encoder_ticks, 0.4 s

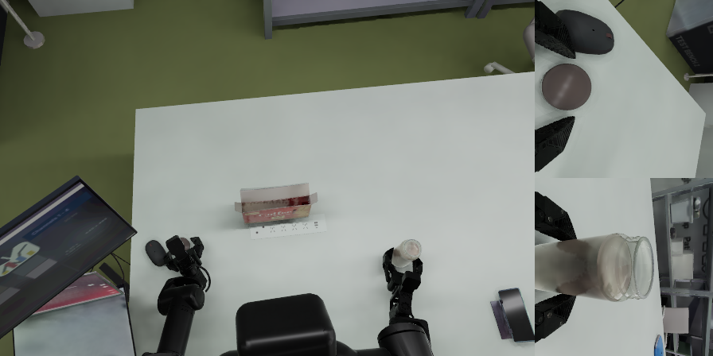R joints 14 -21 10 -53 -38 -35 -8, 340 -482 45, 85 -36 -38, -39 -92 0, 70. L joints 0 15 -14 -74 40 13 35, 455 323 13, 63 33 -71, 46 -89 -1, 85. Camera 70 10 1468, 39 -2 -92, -10 -99 -2
2208,1813,2165,1450,1618,1649,1953,70,2044,2217,1883,1212,2503,2196,2444,85

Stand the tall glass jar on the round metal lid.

2293,1762,2166,1276,1620,1711,1884,29,2091,2268,1873,1073,2552,2249,2495,85
